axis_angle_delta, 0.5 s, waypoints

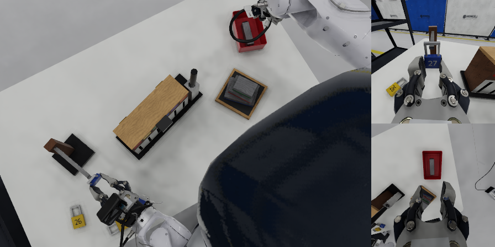R 529 -348 207, 32 -13 -94, -40 -92 -1, 42. L 402 254 117, 95 32 -1, 32 -95 1, 32. Camera 260 71 1023, 16 -10 -98, -54 -84 0

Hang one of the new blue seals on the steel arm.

right position: 0.0 0.0 0.0; rotation: -0.65 -0.70 0.29 0.1; gripper: 4.2
left position: 4.3 1.6 0.3; rotation: 0.99 -0.07 -0.16 0.4; gripper: 0.0
